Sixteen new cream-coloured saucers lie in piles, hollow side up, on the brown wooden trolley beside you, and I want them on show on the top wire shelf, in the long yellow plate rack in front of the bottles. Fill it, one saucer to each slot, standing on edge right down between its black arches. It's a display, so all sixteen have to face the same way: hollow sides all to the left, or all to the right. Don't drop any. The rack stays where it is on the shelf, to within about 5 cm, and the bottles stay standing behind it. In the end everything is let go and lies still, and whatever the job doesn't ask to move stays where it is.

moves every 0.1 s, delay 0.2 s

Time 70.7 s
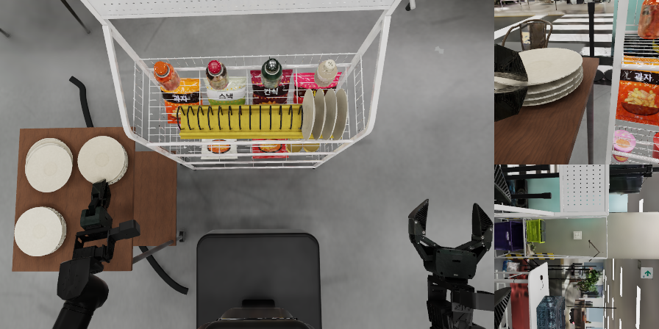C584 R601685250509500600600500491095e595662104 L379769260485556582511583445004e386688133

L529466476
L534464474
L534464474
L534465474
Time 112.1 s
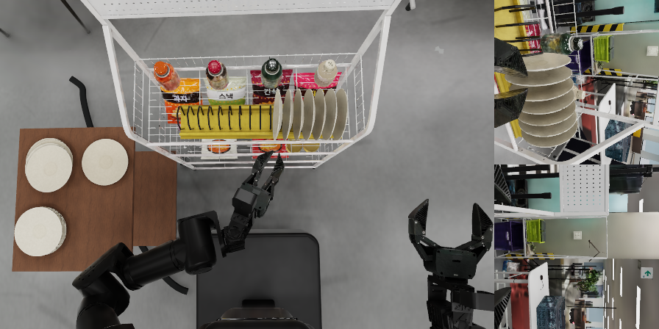C584 R601685250509500600600500491095e595662104 L513733276541537584591487461014e408714189

L499503498
L499503498
L500503498
L500501499
L500501499
hold
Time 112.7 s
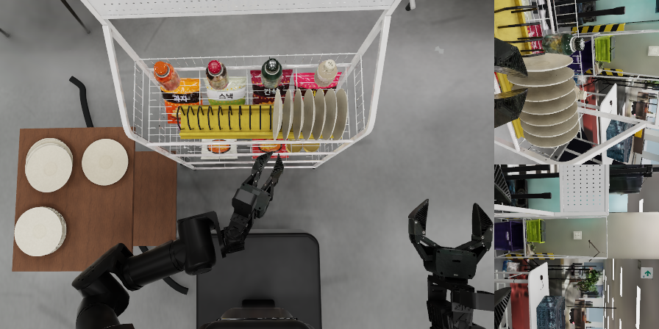C584 R601685250509500600600500491095e595662104 L513733276541537583591488461014e407714188

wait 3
L498501500501501501500e499500499
L492506501502501504500e496500494
L481512502503501508500e493500487
L471519502504501512500e489499480
L460527501504502516500e486498475
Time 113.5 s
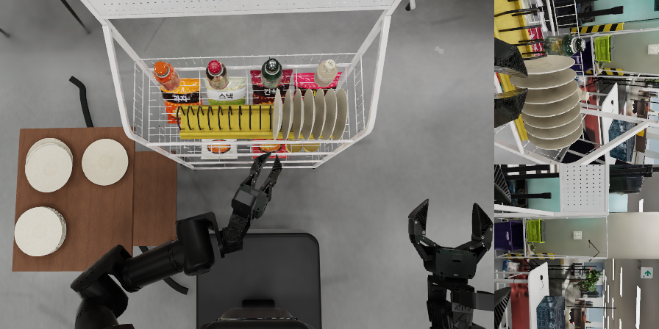C584 R601685250509500600600500491095e595662104 L510735276540538584591492460014e406714186

L450534498503502520500e483496471
L438540496502501525500e481493468
L427544492500501528500e480490466
L415545489498501530500e479486465
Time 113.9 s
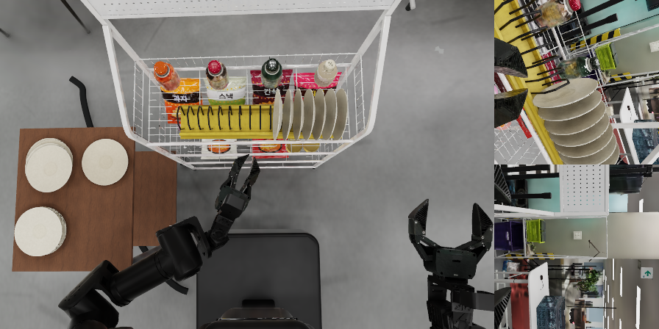C584 R601685250509500600600500491095e595662104 L493747275532543585588519457014e400712176

L404542485496500532500e479483466
L397535481494498533500e480481469
L393525478493496532500e481479472
L394513477493495530500e482478475
